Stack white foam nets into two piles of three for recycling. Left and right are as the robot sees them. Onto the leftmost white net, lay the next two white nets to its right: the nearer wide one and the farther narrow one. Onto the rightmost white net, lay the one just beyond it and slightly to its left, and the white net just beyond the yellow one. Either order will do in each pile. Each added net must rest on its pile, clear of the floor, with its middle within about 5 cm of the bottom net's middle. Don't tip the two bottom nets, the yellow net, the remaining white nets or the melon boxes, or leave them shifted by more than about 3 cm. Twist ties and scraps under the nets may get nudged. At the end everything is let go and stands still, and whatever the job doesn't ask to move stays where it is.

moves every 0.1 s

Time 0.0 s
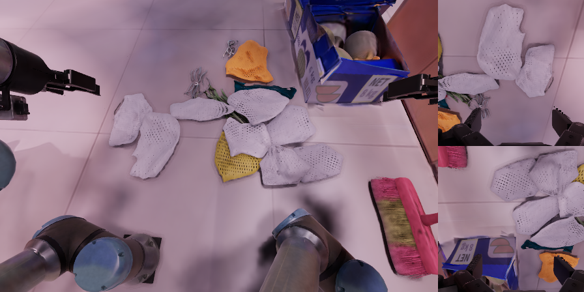C563 R595583319505587548400500510087 L412586334503588548400501506087

L501514503497500500462
L501527507495500500462
L502548511491501501465
L502557513489501501481
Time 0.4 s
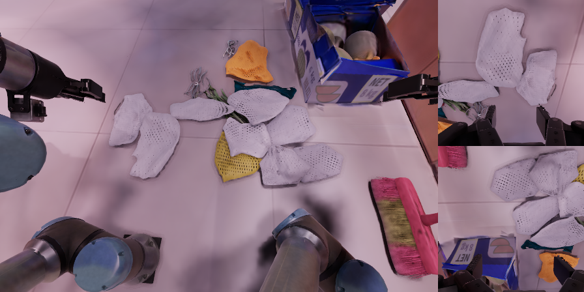C563 R595583319505587548400500510087 L413597337503591541400500506051

L502566514488501501500
L501566514488501501500
L501567513488501501500
L502566513487501501500
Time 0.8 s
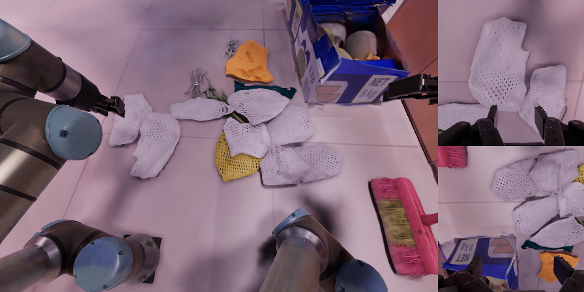C563 R595583319505587548400500510087 L414621342502596526400500508049

L502566512487501501500
L502567511487501501500
L501567509488501501500
L501568508488501501500
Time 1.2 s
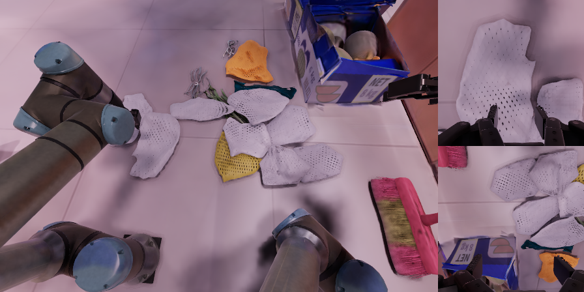C563 R595583319505587548400500510087 L414646346501599511400500509049

L501566506489501501500
L501566505489501501500
L500553502494501501500
L499542501
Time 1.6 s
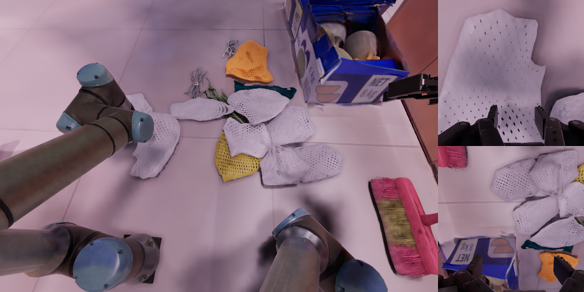C563 R595583319505587548400500510087 L415667347500600500401500510049

L499521500
L500510501
hold
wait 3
L499512501
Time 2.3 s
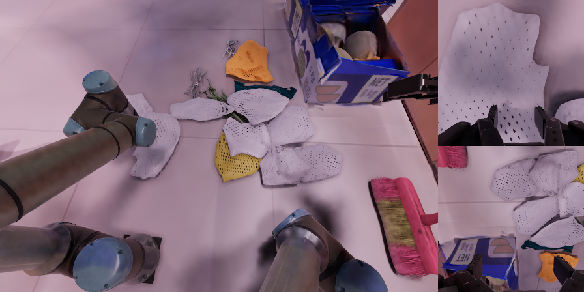C563 R595583319505587548400500510087 L415671347500600500401500511049

L497525501500499500500
L497531500
L497526500
L499518500500500500460
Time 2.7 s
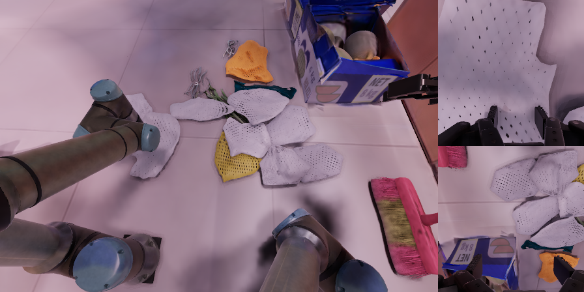C563 R595583319505587548400500510087 L414681348500600500400500510048

L499513499500500500460
L500506499500500500460
L500503499500500500468
L500501499500500500483
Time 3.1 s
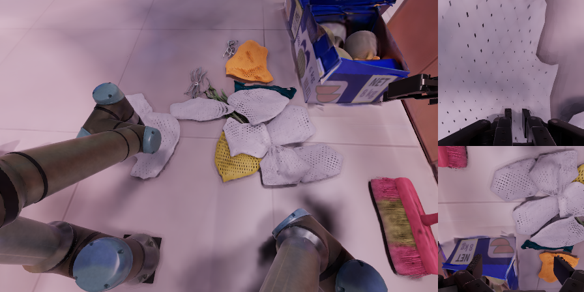C563 R595583319505587548400500510087 L414683348500600500400500510014

L500501499500500500485
L500501499499500500485
L500500499499500500485
L500484499
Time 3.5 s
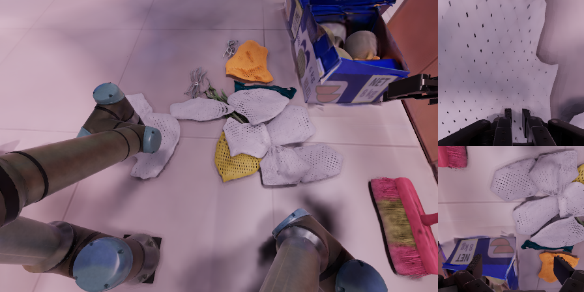C563 R595583319505587548400500510087 L414683347500600499400500510015

L500467500
L488451513
L476448524
L459462539
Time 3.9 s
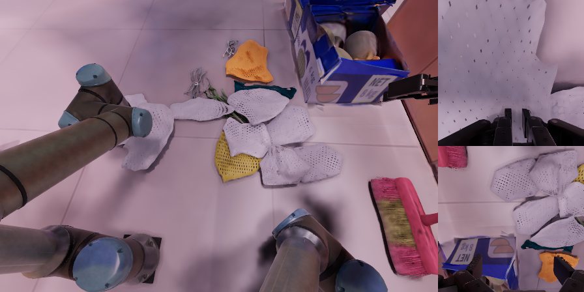C563 R595583319505587548400500510087 L408667353500600499400500510014

L452477546
L445494552
L445497552
L445505551
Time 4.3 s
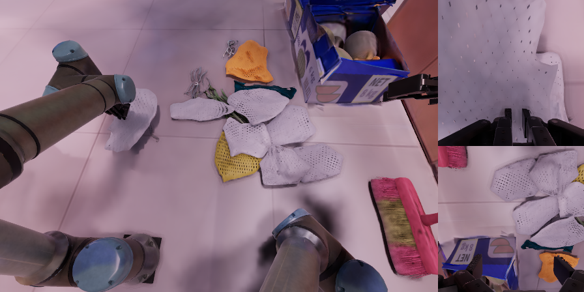C563 R595583319505587548400500510087 L390664371500600500400500510014

L447510550
L461522537
L475529523
L491525508
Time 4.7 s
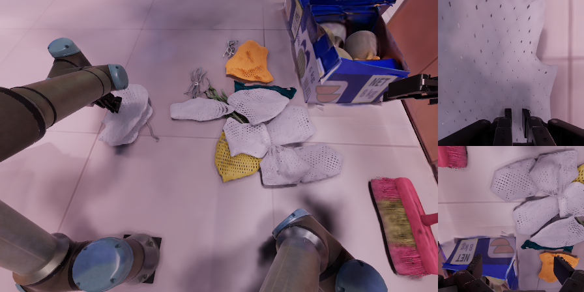C563 R595583319505587548400500510087 L377672383500600499400500510014

L496515504
L500505501
L500504500
hold
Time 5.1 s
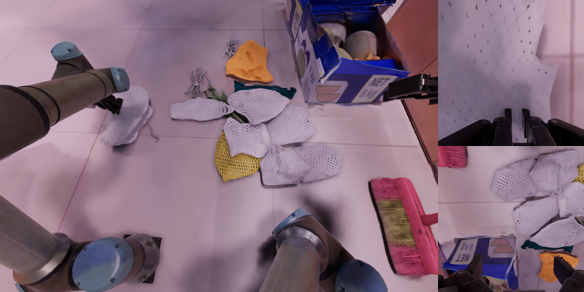C563 R595583319505587548400500510087 L376674384500600500400500510014

hold
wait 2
L500500500500500500535
L500499500500500500535
L500495500500500500535
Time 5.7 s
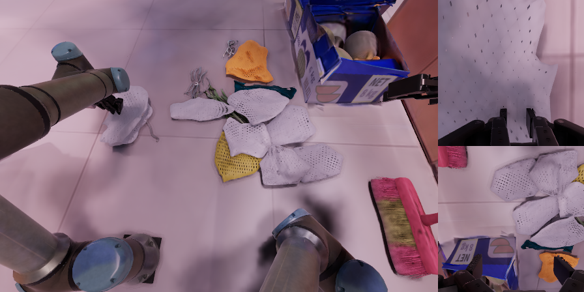C563 R595583319505587548400500510087 L376674383500600499400500510031

L500492500500500500524
L501476500501500500512
L503464501
L527462504501489500500
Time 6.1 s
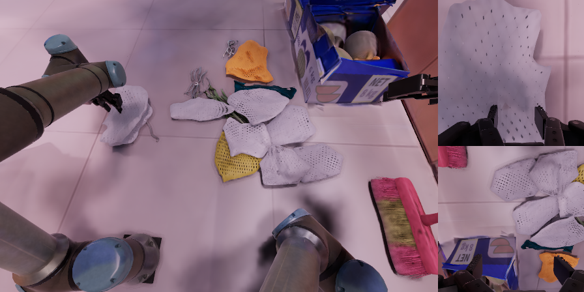C563 R595583319505587548400500510087 L377666383500600500400500509049

L551470507500479500500
L571484508500470500500
L572492507500470500500
L574498507501469500500
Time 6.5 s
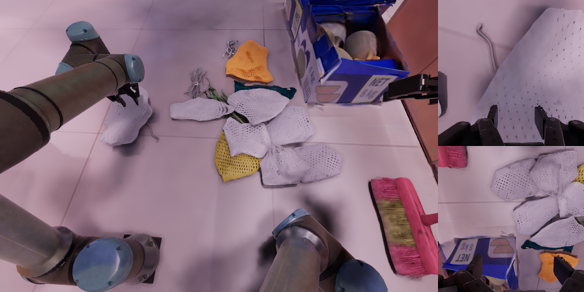C563 R595583319505587548400500510087 L401661386500600499403500474049

L574498507500470500500
L574498507500470500500
L574498508500469500500
L574499508500469500500
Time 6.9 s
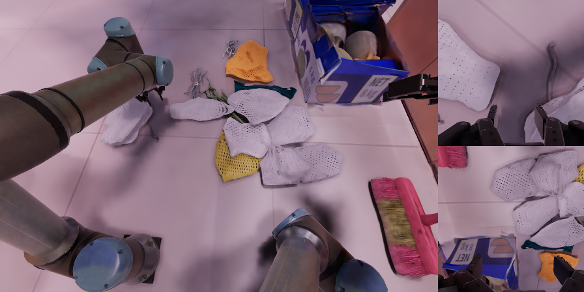C563 R595583319505587548400500510087 L428660388500600499420500439049

L574499508500469500500
L574500508500470500500
L574501508500469500500
L571510508500470500500
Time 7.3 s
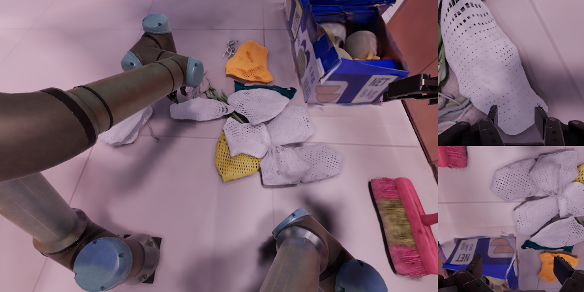C563 R595583319505587548400500510087 L454661391500600499449499414049

L568517507500470500500
L548528505500475500500
L530531504501480500500
L510522502500490500500
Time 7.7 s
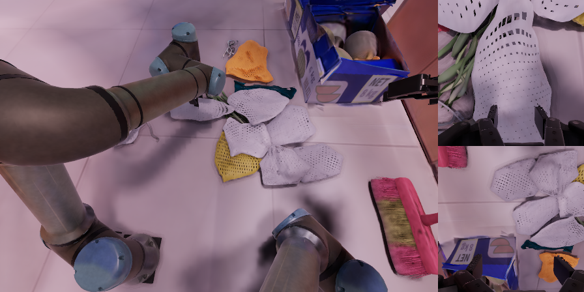C563 R595583319505587548400500510087 L470670393500600500477500403049

L505509500500496500500
hold
hold
hold
L499514499
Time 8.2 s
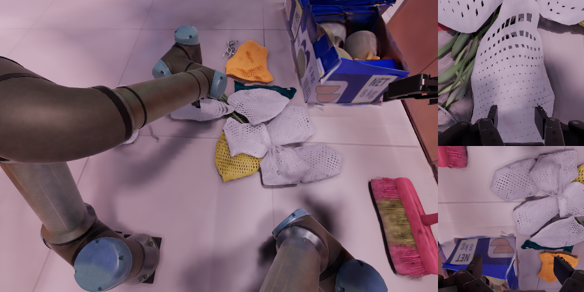C563 R595583319505587548400500510087 L471671393500600500479500402049

L500528499
L500534499
L500529499
L500520499500500501460
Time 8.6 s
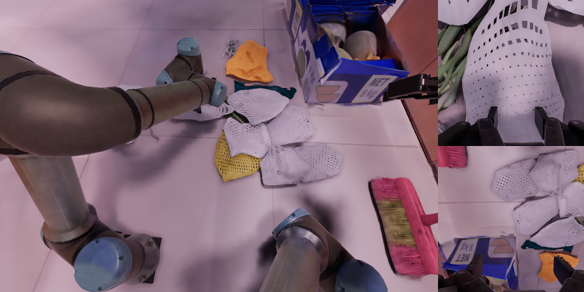C563 R595583319505587548400500510087 L471681392500600500479500402048

L500515499500500501460
L500507500500500500460
L500503499500500500468
L500501499500500500483
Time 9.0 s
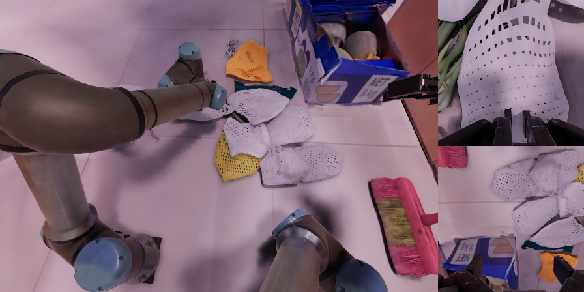C563 R595583319505587548400500510087 L471684392500600500479500402015

L500501500500500500485
L501500500500500500485
L501500500500500500485
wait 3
L500483500
L500466500
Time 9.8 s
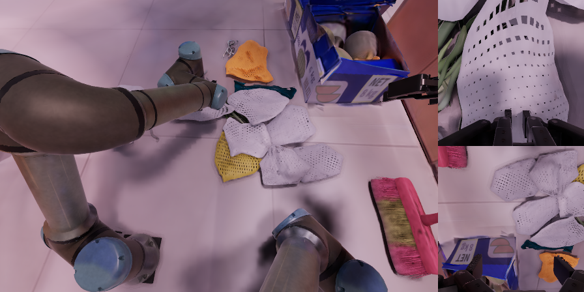C563 R595583319505587548400500510087 L471682392500600500479500402015

L495442500
L491431500
L468437497
L449450495
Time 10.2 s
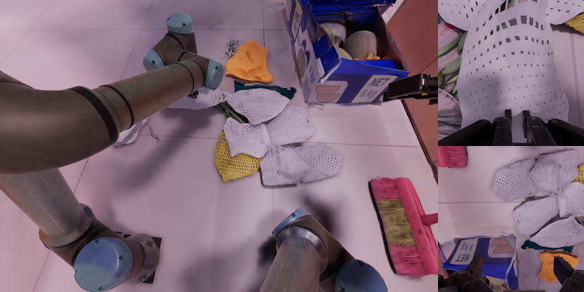C563 R595583319505587548400500510087 L465660392500600500479500402015

L430474492
L426486491
L422497490
L423498491
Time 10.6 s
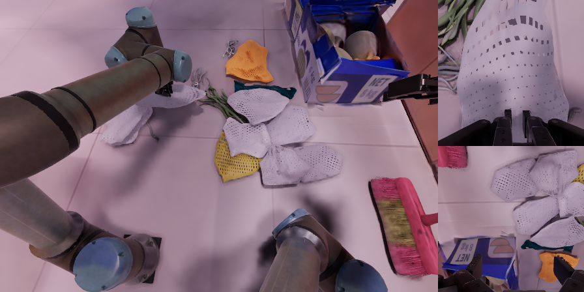C563 R595583319505587548400500510087 L438655389500600500479500402015

L423499491
L423499491
L423499490
L423500490
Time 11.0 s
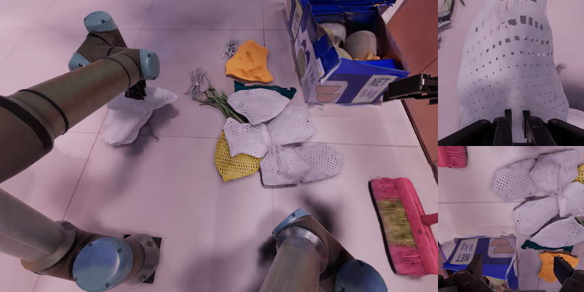C563 R595583319505587548400500510087 L410655386500600500479500402014

L424504490
L424509491
L445521493
L465530495
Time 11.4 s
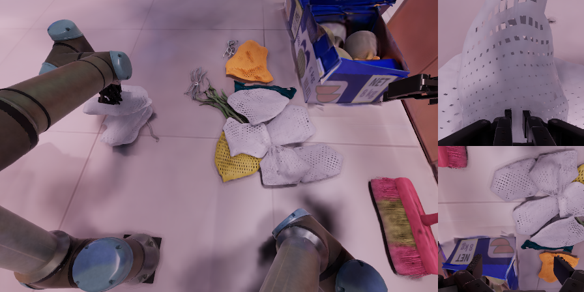C563 R595583319505587548400500510087 L387659383500600500479500402014

L488527498
L494518498
L499507499
L499503499
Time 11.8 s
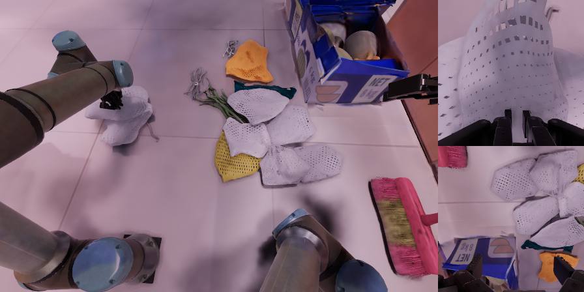C563 R595583319505587548400500510087 L385665383500600500479500402014

hold
hold
R495514509498505502462 L500500499500500500535
R491527517495510503462 L500499499500500500535
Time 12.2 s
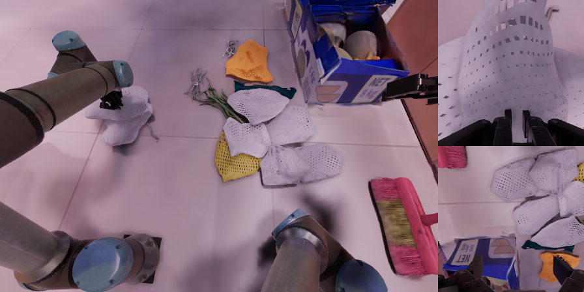C563 R594586320506588547401499513079 L385665383500600500479500402020

R484548529492518506464 L500496499500500500535
R482557534490521506479 L500492500500500500524
R479565538489524507494 L500477500500500500512
R480565537489523507500 L499465500
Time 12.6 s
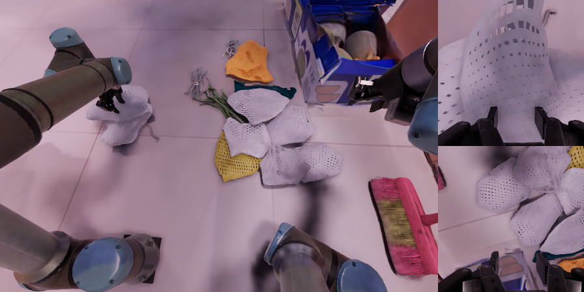C563 R588606332510593534408495539050 L385661383500600499479499402049

R481566535489523508500 L499446495
R481567534489523508500 L499438491
R482568532489524507500 L499442488
R483568531489524507500 L499456487
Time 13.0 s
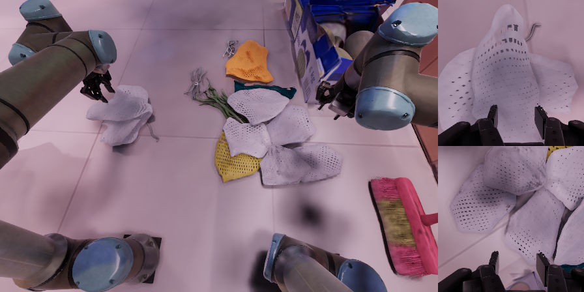C563 R582630345508598518424494565050 L384641379500600500479499402049

R485569528489523507500 L499477491
R486571526489523507500 L500489496
R488572521490522507500
R489573518491521506500
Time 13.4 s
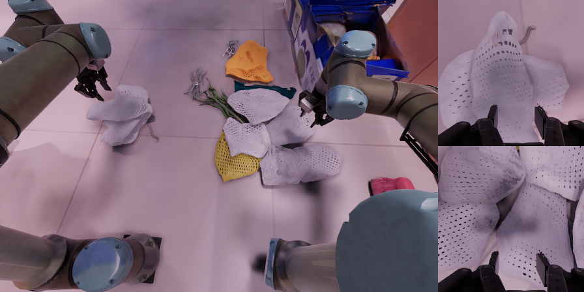C563 R577656353502600504446498584050 L384637378500600500479500402049

R493561511494512504500
R496551507497505501500
R499527502
R499512500
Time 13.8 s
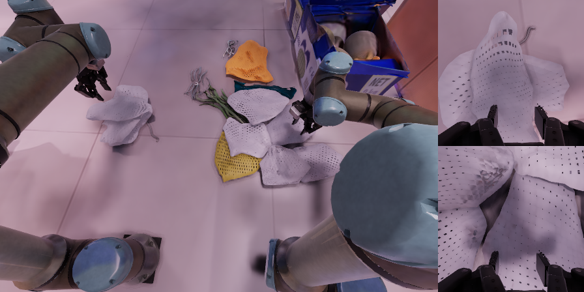C563 R576672356500600500453500588050 L384637378500600500479500402049

hold
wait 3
R499512501
R499525502
R499530502
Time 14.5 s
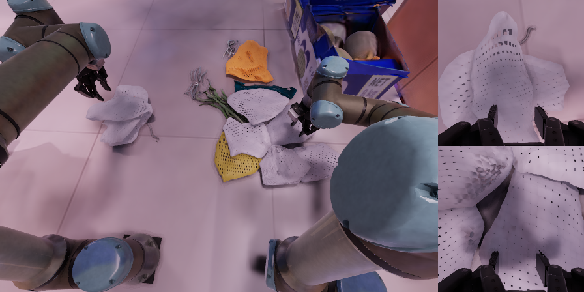C563 R575676356500600500453500588050 L384637378500600500479500402049

R500525501
R500517500500499500460
R500513500500499500460
R500507500500499500460
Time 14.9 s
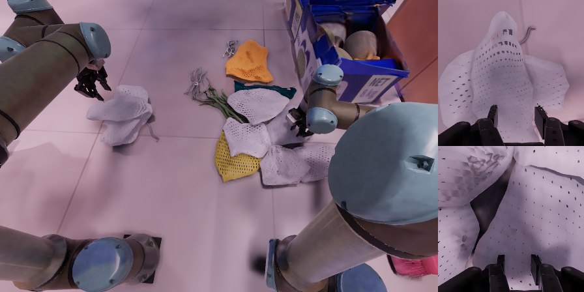C563 R575682356500600500452500588026 L384637378500600500479500402049

R500504500500500501466
R500502500500500501481
R500502499500500500485
R501501500500500500485
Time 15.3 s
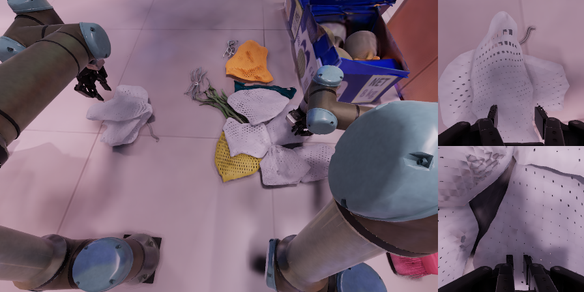C563 R575683356500600500452500588015 L384637378500600500479500402049

R501501500500500500485
hold
hold
hold
R500486500
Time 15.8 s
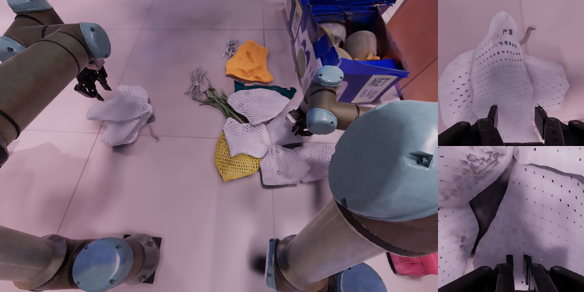C563 R575683356500600500452500588014 L384637378500600500479500402049

R500472500
R506454491500499500490
R513448483500498500490
R526458465500488500490
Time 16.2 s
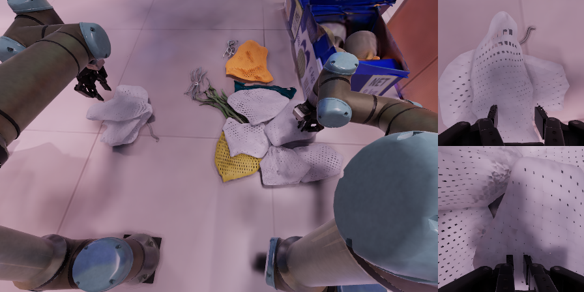C563 R578668352500600499450500586014 L384637378500600500479500402049

R533473454500480500490
R539490445501473499490
R539495445501474499490
R539505446501474500490
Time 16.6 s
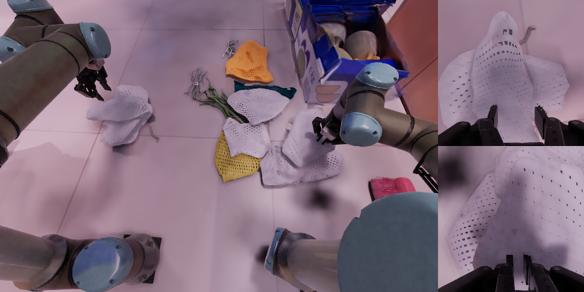C563 R589664335500600500429500570014 L384637378500600500479500402049

R538509447500475500490
R526520463500484500490
R515526479500492500490
R505523494
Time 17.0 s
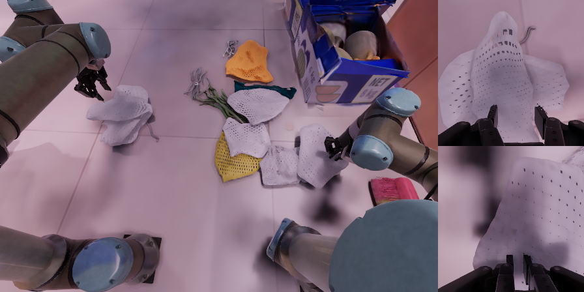C563 R600671320500600500415500552014 L384637378500600500479500402049

R503516497
R500506500
R500503500
hold
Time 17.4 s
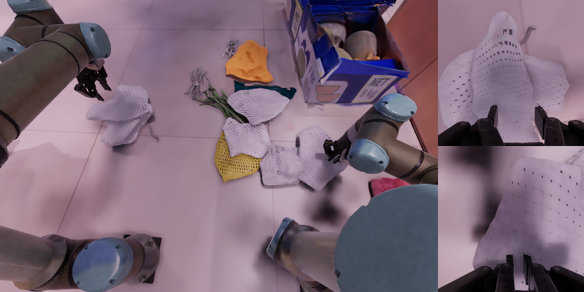C563 R600674320500600499414500552014 L384637378500600500479500402049

hold
R500499500500500500535
R500499500500500500535
R500495500500500500535
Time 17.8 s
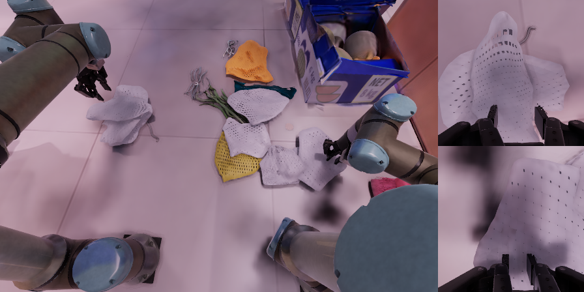C563 R600674320499600499414500552030 L384637378500600500479500402049

R501492501501500499526
R498476502501501499514
R496464502
R474463514500515500500
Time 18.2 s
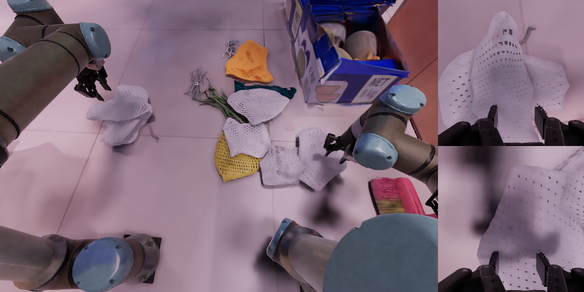C563 R599665321500600500416500554050 L384637378500600500479500402049

R453473524500527500500
R435487533500536500500
R434494533500535500500
R434500533500535500500
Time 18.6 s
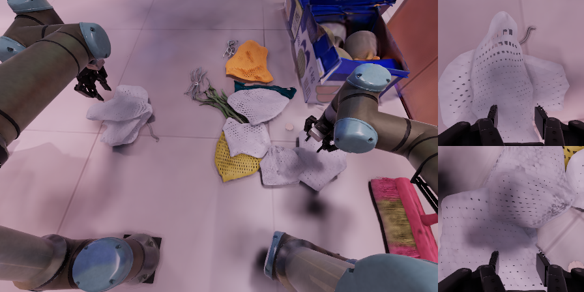C563 R577660332500600500445500583050 L384637378500600500479500402049

R434500534500536500500
R434500534500536500500
R433500534500536500500
R433501533500535500500
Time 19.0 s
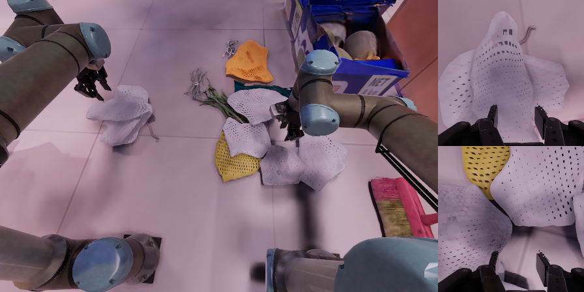C563 R553659344500600500487500599050 L384637378500600500479500402049

R433502533500535500500
R435510533499536501500
R437518532499536501500
R456529522500530500500
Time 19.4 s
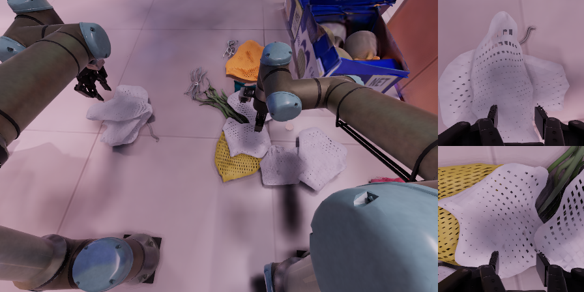C563 R531664356500600500531500595050 L384637378500600500479500402049

R472534513500523499500
R491524504500512500500
R496511502499505500500
hold
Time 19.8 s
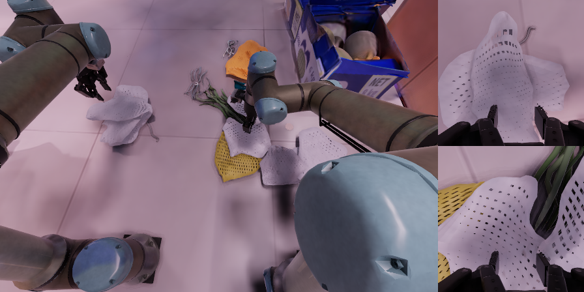C563 R526671358500600500545500589050 L384637378500600500479500402049

hold
hold
hold
R500515501
R500530502
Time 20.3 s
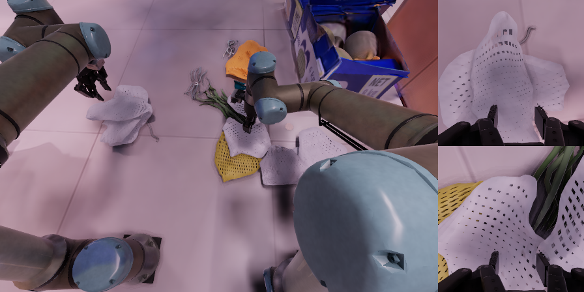C563 R526673359500600500545500589050 L384637378500600500479500402049

R501536502
R501530501
R501520500500500500460
R501514500500500500460
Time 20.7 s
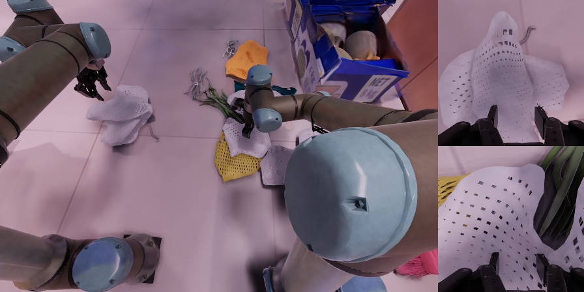C563 R526683359500600500545500589041 L384637378500600500479500402049

R501506500500500500460
R500503500500500500466
R500501500500500500481
R500501500500500500485
